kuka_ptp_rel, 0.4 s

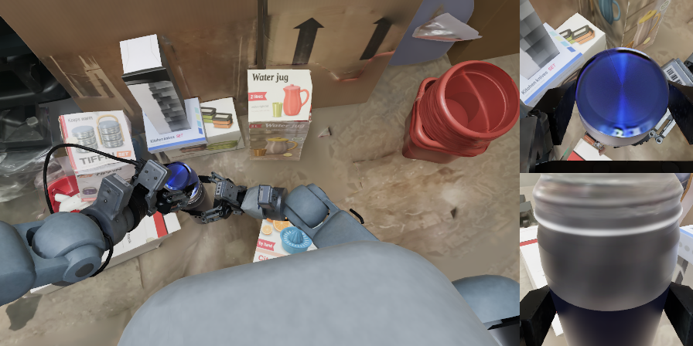R joints -69 75 -1 85 -1 7 -38, 357 131 197, 35 90 -27, 93 -36 0, 74. L joints 118 33 -41 -134 -85 -5 -20, 359 114 355, 48 -50 -72, -72 -69 0, 67. Camera 95 7 1180, 27 -6 -96, -21 -98 0

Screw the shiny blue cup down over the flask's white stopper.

R: GRIP(32.9)
L: PTP_REL {A1 12.40, A2 2.04, A3 -4.97, A4 5.02, A5 3.50, A6 -3.87, A7 -2.76}
L: GRIP(25.8)
